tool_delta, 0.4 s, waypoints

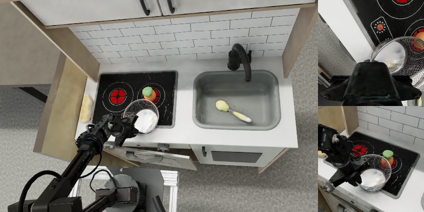R -240 694 202, 11 97 20, 57 -23 79, 4. Camera 737, -21 91 36, 97 23 0

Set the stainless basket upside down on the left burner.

R516516470500499500496
